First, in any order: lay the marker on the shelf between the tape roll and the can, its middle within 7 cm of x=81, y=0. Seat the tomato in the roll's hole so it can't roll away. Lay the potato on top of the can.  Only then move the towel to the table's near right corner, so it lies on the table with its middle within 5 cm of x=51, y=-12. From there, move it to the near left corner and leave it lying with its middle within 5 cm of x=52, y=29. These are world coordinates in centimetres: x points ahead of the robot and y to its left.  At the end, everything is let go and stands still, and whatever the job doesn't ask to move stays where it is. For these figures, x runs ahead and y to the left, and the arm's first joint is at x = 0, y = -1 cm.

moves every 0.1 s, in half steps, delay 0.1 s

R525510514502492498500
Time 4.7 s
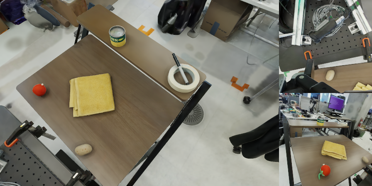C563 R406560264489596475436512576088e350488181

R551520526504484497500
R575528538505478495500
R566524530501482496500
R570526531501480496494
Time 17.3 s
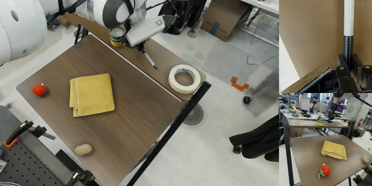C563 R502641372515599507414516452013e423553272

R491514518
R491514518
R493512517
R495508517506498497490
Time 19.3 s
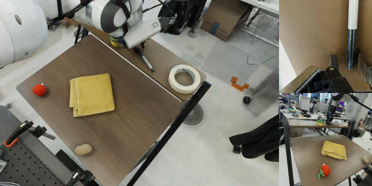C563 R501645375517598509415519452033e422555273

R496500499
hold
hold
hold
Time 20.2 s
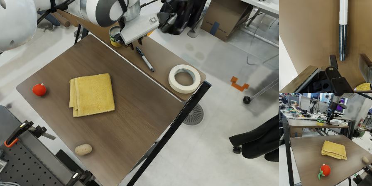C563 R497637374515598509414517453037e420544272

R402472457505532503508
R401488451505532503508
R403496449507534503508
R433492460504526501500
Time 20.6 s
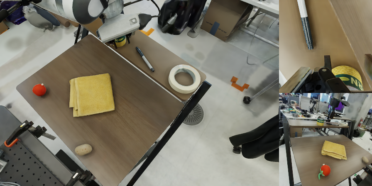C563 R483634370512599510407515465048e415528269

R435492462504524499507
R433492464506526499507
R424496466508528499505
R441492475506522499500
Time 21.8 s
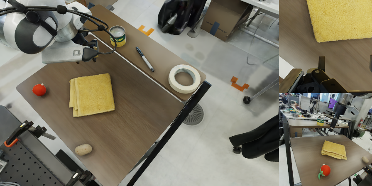C563 R449641355509599511401510497061e401508263

R444500491508520499508
R440500492508520499508
R431506489508524499506
R447500496508518499500
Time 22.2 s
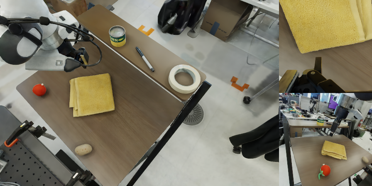C563 R439644350509599511401508507069e397505262

R442502495508518499500
R441504495510520498500
R432508493510524498500
R447502500508518499500
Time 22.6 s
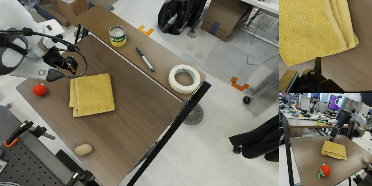C563 R429647346509599512402507516069e393503262

R441502499508518501507
R439502500508520501507
R430506495510522500506
R446502503508518499500
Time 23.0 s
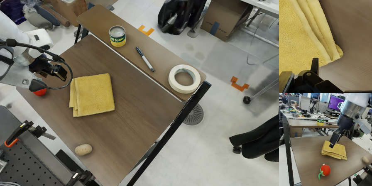C563 R419651342509599513403505525076e388502262

R440504504508518499500
R438506504510520500500
R432508503510520500500
R444504505508516501500
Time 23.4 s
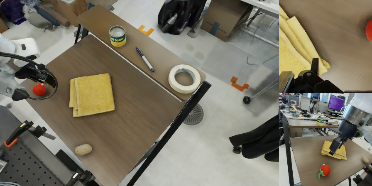C563 R409654338509599514406503534076e383502262

R451502508508514499507
R460500515508514499507
R462498516508514499505
R465498520508512499500
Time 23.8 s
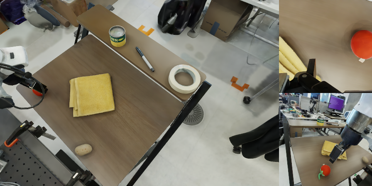C563 R401656334509599515409502541084e378502263

R471498523508508499500
R478498524508506499500
R482498525508506499500
R482498527506506499500
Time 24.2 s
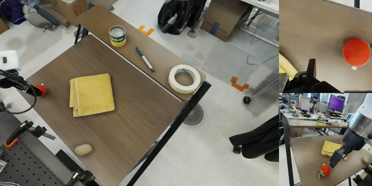C563 R396658333509598515411501545084e375502263

R482498529506506499500
R480498530506506499500
R485496533508504499500
R491496534508502499500
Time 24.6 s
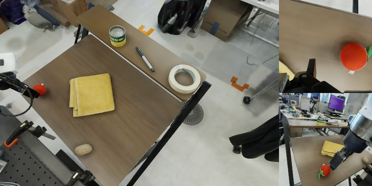C563 R394658331509598515412501547084e374502263

R495496533506502497500
R498496535506502497500
R496496535
R496496537
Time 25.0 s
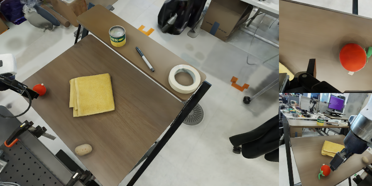C563 R393658331509598516412500548084e373502263

R495496533
R499500529
R503504520
R504508510
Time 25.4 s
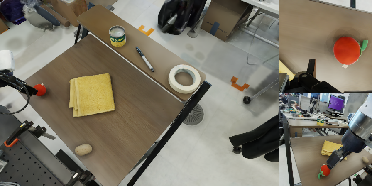C563 R392657335510598518412500548084e372502263

R505508503
R502504500
hold
hold
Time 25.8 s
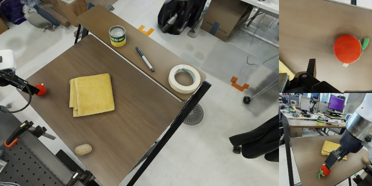C563 R393658336510598518412500548084e371503265

R497496496
R497496496
R499496496
R499496496
R499496496
R499496496
R499496496
R496498501500514502500
R494500503500530502500
R493504507500542500500
R491508509498548500500
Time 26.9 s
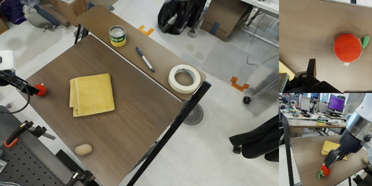C563 R393658336511598518416499555084e370503265

R490512512496552501500
R494518513496554501500
R498522514498554500500
R501524516498554498500
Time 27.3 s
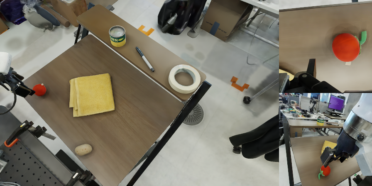C563 R391657337515598515433499574084e363504264

R502526514498554498500
R503526516498554498500
R501532518498550500500
R501538518498548500500
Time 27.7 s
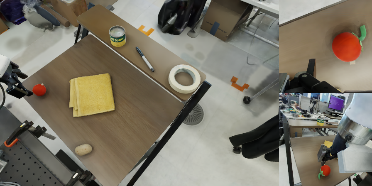C563 R391659338518598510455499589084e356507266

R505552517498534500500
R509560517498522498500
R510562513496512499500
R508560511496506501500
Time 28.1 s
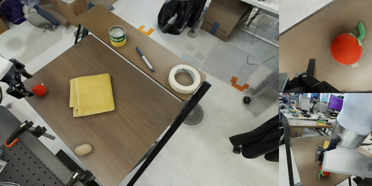C563 R392663339520598507470499595084e353512269

R504554512
R500546512
R500540512
R500536512
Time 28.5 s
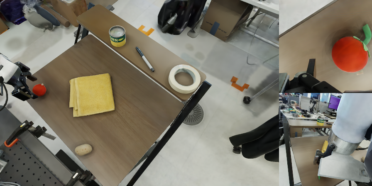C563 R393669340521598505471501596084e352516272

R500536510
R500534510
R500530510
R498526511
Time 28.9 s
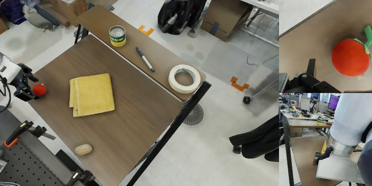C563 R393671340521598505471502596084e353518274

R498522511
R497520509
R497518509
R497518507
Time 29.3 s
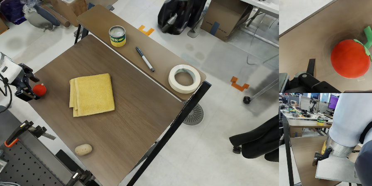C563 R393672341521598505472502596084e353519274

R499516506502500502460
R501514506502498502460
R503508504500498500460
R500502502500498500460
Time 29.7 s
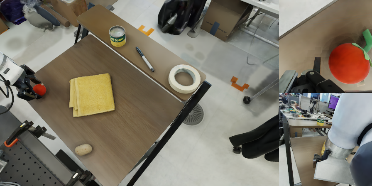C563 R393674341520598505473500596066e353521275

R500498500500498500460
R498496500500500500460
R498496498500500500460
R498496498500500500460
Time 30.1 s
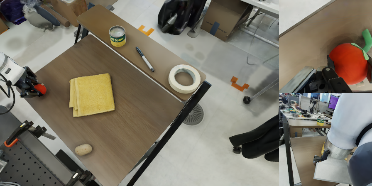C563 R393675342520598506472500596041e354521276

R499496496500500500460
R499496496500500500460
R499496496
R499496496
R499496496
R499496496
R499496496
R520452497500496498490
R540408496502492498490
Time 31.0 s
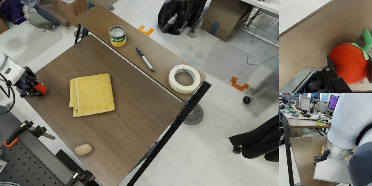C563 R393675342520598506472500596041e354520275

R576382494502490498490
R599374486500488498490
R606398477496490499490
R601428473494492501490
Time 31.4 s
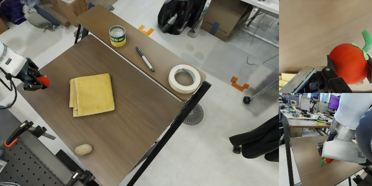C563 R404661344522597510468497595041e357513271

R593450475494492501490
R569470479494492501490
R568472483494492499490
R571472486494492499490
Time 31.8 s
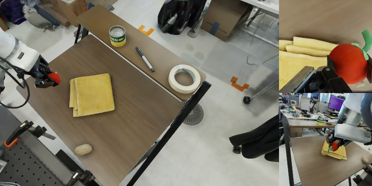C563 R419653342522597511465497594041e365507268

R579468487494492499490
R569470491494494499490
R576468492496492501490
R580466495496492501490
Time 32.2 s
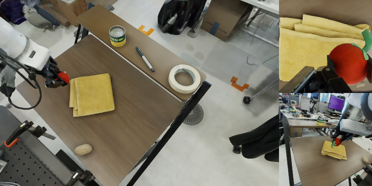C563 R429649340523597512462498593041e371506267

R589466498496492501490
R571472499494494501490
R571472501494492501490
R571472503494492501490
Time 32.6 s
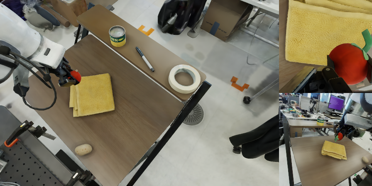C563 R442645339524596513460498592041e377504265

R580470503496492501490
R569474501496492501490
R573472500496492501490
R575472500494492501490
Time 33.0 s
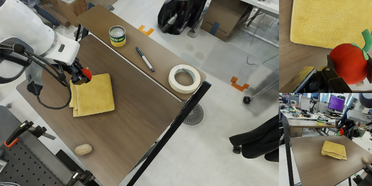C563 R453641339524596514458498591041e382504264

R583468501494492501490
R569474501494492501490
R573474500494492501490
R577474502494492501490
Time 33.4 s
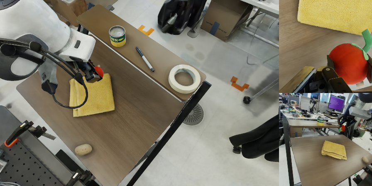C563 R464637338525596515455498589041e388503263

R585472500496492501490
R573478500496492501490
R577480500494492501490
R581482501494492501490
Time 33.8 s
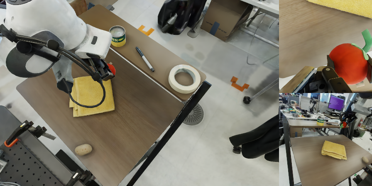C563 R476632338525595516453498588041e393504261

R590482504494492501490
R578488504494494501490
R584494503494494501490
R588500504494492501490
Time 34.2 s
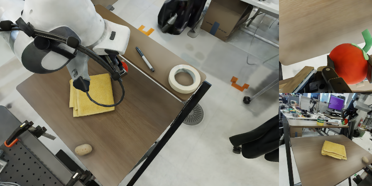C563 R487628337525595517450498587041e399504260

R596500505494492499490
R584504505494494499490
R586506506496494501490
R588506508496492501490
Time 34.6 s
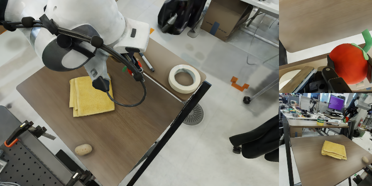C563 R499625336526595518448498585041e405507259

R599506508496492501490
R584508507496494501490
R588512508496494501490
R591514510496494503490
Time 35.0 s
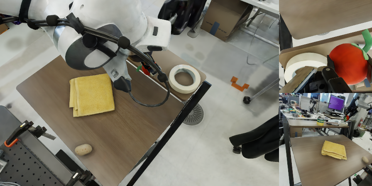C563 R511623335527595518445499583041e411511259

R597514511498492502490
R585514511498494502490
R579516510498494502490
R569518511498494502490
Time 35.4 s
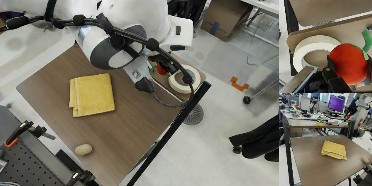C563 R523622335527594519442500582041e417516259

R559518513
R553520512
R546520509
R538520508
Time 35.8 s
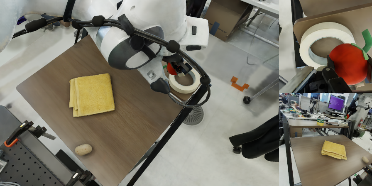C563 R531622335527594520441500580041e422521259

R534518507496496503490
R530518507
R527518506
R527518506
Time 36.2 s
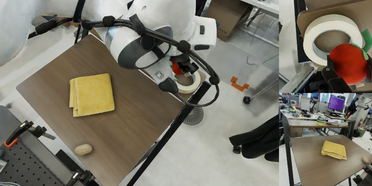C563 R535622336527594520440500580041e424524259

R523518504
R517518503
R511518502
R507518503
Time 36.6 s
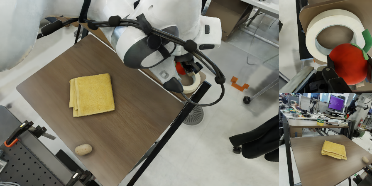C563 R537622336527594520439500580041e426526259

R507518503
R504518501
R506516501
R506510501
